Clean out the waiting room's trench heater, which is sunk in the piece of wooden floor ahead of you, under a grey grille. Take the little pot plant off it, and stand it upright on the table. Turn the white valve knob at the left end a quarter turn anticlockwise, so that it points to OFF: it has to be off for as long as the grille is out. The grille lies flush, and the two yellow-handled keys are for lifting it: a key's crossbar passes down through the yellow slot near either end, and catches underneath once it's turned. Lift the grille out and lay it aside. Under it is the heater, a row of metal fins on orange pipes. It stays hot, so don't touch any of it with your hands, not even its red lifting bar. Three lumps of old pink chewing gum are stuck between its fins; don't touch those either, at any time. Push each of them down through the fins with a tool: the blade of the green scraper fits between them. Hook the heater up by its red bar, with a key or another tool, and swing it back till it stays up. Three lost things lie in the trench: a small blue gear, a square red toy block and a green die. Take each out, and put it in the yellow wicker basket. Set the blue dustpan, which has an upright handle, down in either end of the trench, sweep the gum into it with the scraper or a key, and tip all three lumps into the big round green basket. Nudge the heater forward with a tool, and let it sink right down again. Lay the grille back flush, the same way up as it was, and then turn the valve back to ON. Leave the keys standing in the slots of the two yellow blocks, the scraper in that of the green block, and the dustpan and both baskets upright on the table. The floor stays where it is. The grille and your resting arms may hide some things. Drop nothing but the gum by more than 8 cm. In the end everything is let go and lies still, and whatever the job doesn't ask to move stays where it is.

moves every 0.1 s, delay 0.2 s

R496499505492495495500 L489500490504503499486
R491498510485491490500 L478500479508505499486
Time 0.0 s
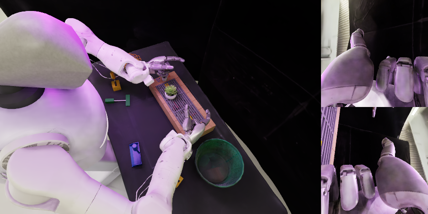C559 R537684359499501600411455499095e488639249 L518668411584483449553539575097e397636431

R489497513479488485500 L467500471513508499475
R487497516475484483500 L459500464518511498480e472497507
R488495517474484482500 L465500473523514497484e474494507
R486496518474484482500 L473502484527517497491
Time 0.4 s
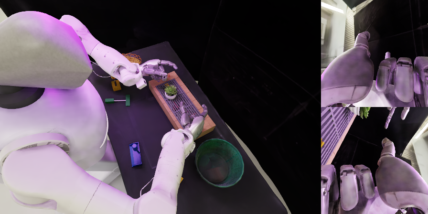C559 R532684365483534593404474492095e492630251 L504667398576493435564522573061e391633434

R485496518474483482500 L480499491528518496492
R485495518473483482500 L484499496528517496500
R485495518473484482500 L487499499528517496500e492486504
R485496519474484482500 L490499501528518496500e493489503
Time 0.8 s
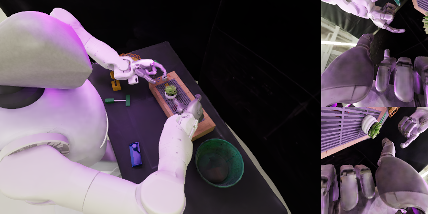C559 R525682373478573564404494473095e497616261 L495667392556521420583489555047e385627437

R485496519474483482500 L491500504528518496500
R484496518474483482500 L492499504528518496500
R484496518474483482500 L493499504528518496500
R485497519474483482500 L494499505528518496500
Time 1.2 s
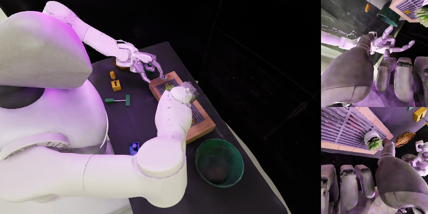C559 R519681381490596524414504450095e497602278 L491667392535554423592467519047e384620438

R487497516478486484500 L495499506528518496500
R488497513482489487500e481482541 L496499507528518496500
R494499507490494494500e487489524 L497501507528518496500
R498500502 L498502508529518496500
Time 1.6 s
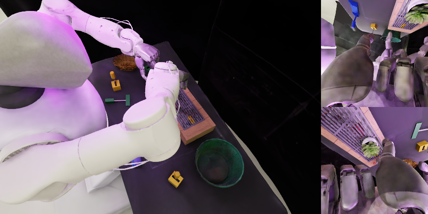C559 R513680387512599490427502431095e492594295 L488667394521581446589462477047e388612438

L499503510528518496500
L500505511528518496500
L505505515529519495500
L506509517529519496500e528465480
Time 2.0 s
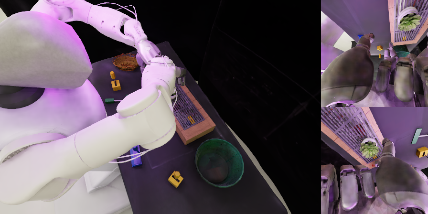C559 R513680388513598488428501430095e490592300 L487669397516597481576476439047e396599434

L513518523527517497500e531481481
L520525530524516497500
L524532533519513498500
L528535536514510498500e541516479
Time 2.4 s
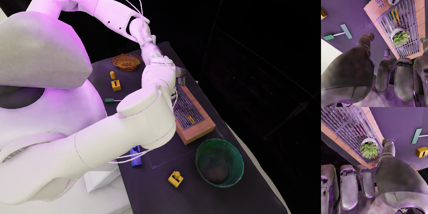C559 R513680388513598488428501430095e490592300 L493677408522596517555503417047e410589426

L522530528510507499500e536515479
L518522520508505499500
L509512510504503500500
L501504501
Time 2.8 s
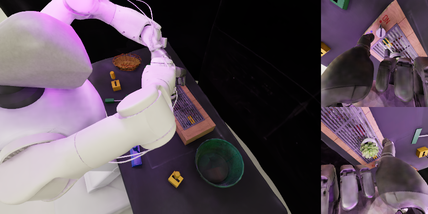C559 R513680388513598488428501430095e490592300 L503690421527591531546516413047e422594420

hold
hold
hold
R499510509503505502500 L499512499
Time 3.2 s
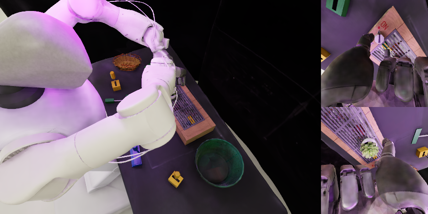C559 R513680388513598488428501430095e490594301 L503691422527591532545517412047e425598419

R499520517506510504500 L500524500
R498533512504506503500 L500525500
R499541505 L499523500
R499536502 L499513500500501500479e508504492
R499529501 L500503499500501500479e507497492
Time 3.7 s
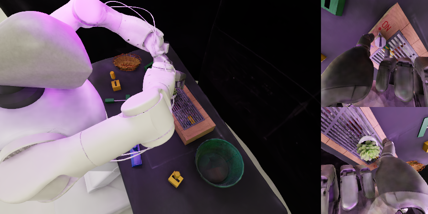C559 R513693393508599493422502437095e490602305 L503701422527591531545517412047e427602418

R500516500501501500460 L502498499500500500495
R499504500501501500460 L501499499
R500499500500500500460
R500499501500500500460 L502499499
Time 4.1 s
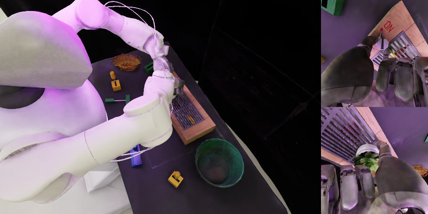C559 R513700392508599493422502437059e489607307 L503702422526591531544518412027e429602416

R500500501500500500460 L502499499
R500500501500500500460 L501499499
L501499499
L502498499
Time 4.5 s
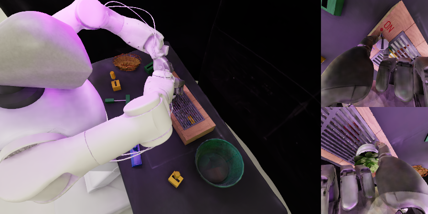C559 R513700393508599493422502437059e489606306 L503702422526591531544518412027e428602416

L502499499
L501499499
L501499499
L502499499
L502498499
L501499499
hold
L502498499
R500487499 L502498499500493499500
R500473497 L502498499500485499500
R502477476500502499490 L502498500499480499500
R500487455500504499490 L502498500499478499500
R501494447500505500490 L501498500500478499500e501490497
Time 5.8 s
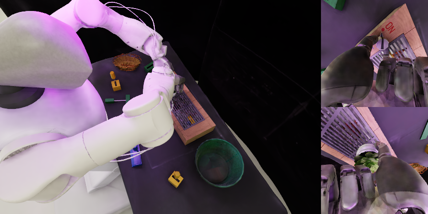C559 R512693388508599493422502438059e491601301 L503702422520591536561517423027e428600416

R501498446501504500490 L501498500500478499500e502490496
R501502445501504500490e501475469 L501498500500479500500
R500506445500505500490e497474475 L501498500500479500500
R500509447500504499490 L501498500500478500500
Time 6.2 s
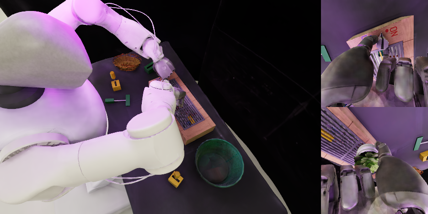C559 R511692364507599493418502443059e495593284 L504702422507591540584517448027e428597416

R500514447500504499490 L501498501500478500500
R499519449500505500490 L501498501500478500500
R499522450500505500490e498494489 L500498501501478500500
R499525451500504500490e498494496 L500498501501478499500
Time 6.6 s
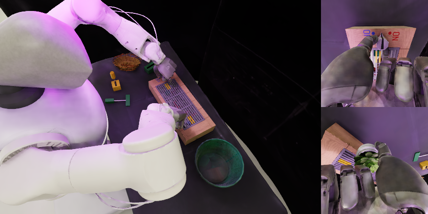C559 R511699341507599492415502448059e495589274 L504702422492592540596517479027e428597416

R499525453500503500490 L501498501500478499500
R498526454500503500490 L501498502500478500500
R498526455500504500490e503508497 L501498502501478500500
R499521473e502506510 L501498501501478500500
